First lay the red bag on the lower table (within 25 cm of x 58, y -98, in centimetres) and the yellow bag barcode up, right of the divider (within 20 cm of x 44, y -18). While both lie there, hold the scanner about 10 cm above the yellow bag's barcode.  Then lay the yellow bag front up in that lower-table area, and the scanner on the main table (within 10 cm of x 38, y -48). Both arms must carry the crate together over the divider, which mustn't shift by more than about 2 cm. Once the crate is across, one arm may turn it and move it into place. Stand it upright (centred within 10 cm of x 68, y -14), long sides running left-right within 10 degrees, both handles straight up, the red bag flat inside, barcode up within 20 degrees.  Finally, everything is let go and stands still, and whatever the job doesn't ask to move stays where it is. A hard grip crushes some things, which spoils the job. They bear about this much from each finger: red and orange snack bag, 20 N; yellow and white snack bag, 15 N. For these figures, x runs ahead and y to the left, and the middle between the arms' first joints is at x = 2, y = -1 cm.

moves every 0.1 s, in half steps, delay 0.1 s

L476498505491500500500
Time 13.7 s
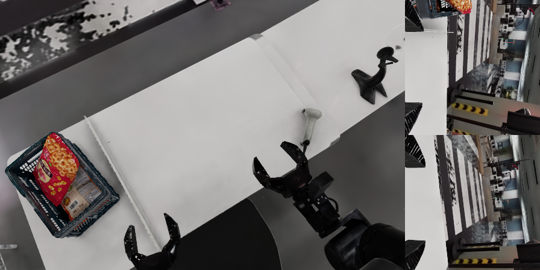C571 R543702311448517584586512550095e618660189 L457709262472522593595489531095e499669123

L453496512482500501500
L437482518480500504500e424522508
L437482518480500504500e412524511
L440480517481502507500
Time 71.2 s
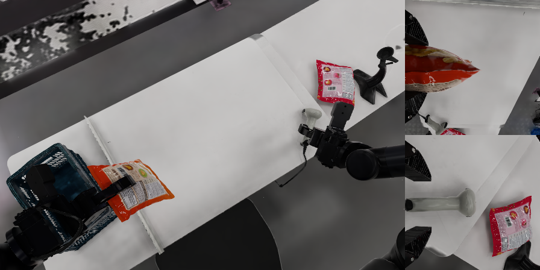C571 R599739335518584551594500467065e639623279 L447689277541580543567441545063e407629171

L555522499503510493500
L555522499503510493500
L555520499503510493500
L555520499503510493500
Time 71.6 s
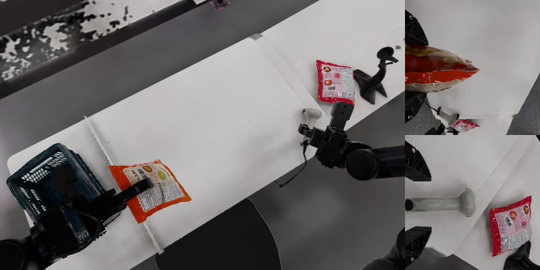C571 R599739335518584551594500467065e639623279 L458693277549576542567436537063e408632173

L557522499504512491500e510532513
L555524500504512491500e511534516
L551524503504510491500
L547524508505508494500
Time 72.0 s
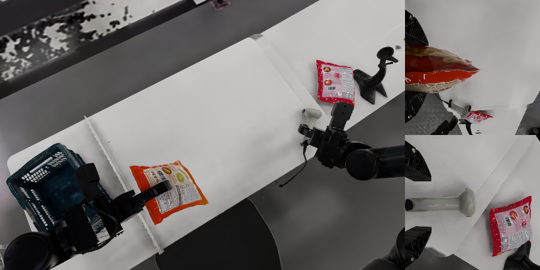C571 R599739335518584551594500467065e639623279 L471699277558571539566430529063e410638177

L548526506503510493500
L547528508503508493500
L543532511503506493500
L543534511501502494500
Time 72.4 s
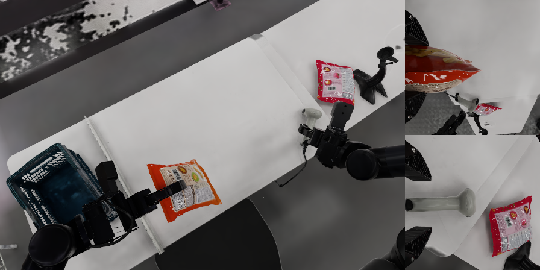C571 R599739335518584551594500467065e639623279 L481704279564567538564426522063e412644181

L542534514500500496500
L541534516502500495500
L538536517502498495500
L537540516500498496500
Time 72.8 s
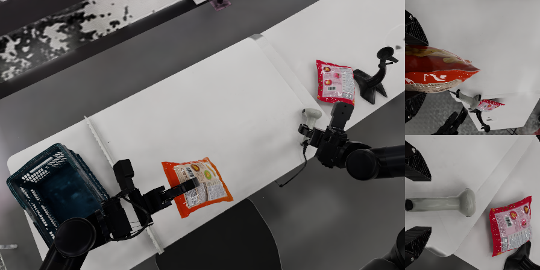C571 R599739335518584551594500467065e639623279 L490711282567564538561423521063e415650185

L538540519500500496500
L537540521502500495500e528538521
L534540522e530538520
L532536521500498496500
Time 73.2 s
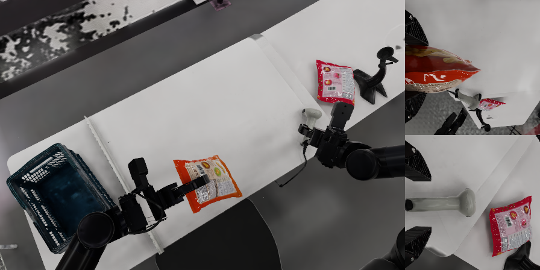C571 R599739335518584551594500467065e639623279 L498720285569561539559421520063e420656190

L526528520501498494500
L518526514
L507518508
L509510509
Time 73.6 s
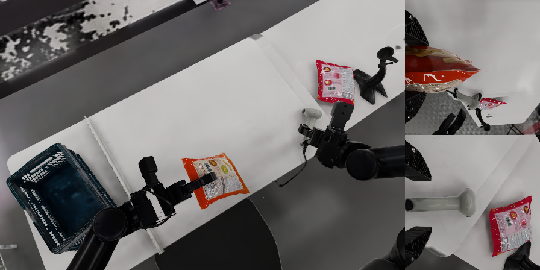C571 R599739335518584551594500467065e639623279 L504725288571559539556420520063e424661193

L508512510503500499500
L512512508
L506512505
L507510508
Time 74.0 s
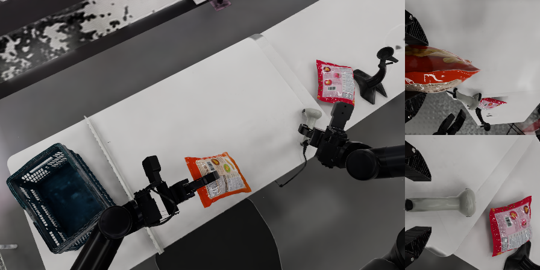C571 R599739335518584551594500467065e639623279 L506728290571558539556419519063e426662195

L507510508501498498500
L507510508
L503508503
L500502504
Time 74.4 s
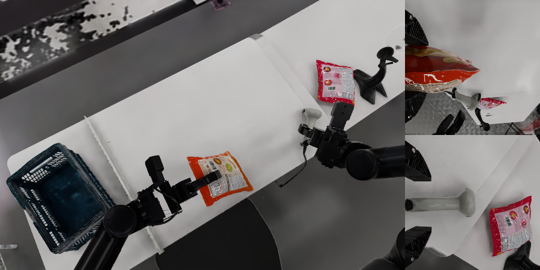C571 R599739335518584551594500467065e639623279 L508730291572557540555418519063e427664196

L498500504
hold
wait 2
R507522510 L497522501500502500500
R511544520500496500500 L496546500500504500500
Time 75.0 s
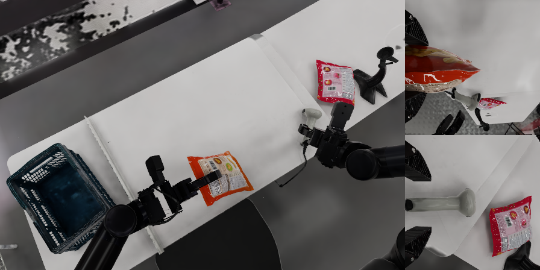C571 R599740335517584551594501467065e638623279 L508730291572557540555418519063e428664196

R517554525 L492558499500504500500
R519552526 L493556501502504501500
R516550529 L486546498499502502514
R515548531 L479536493499502502509
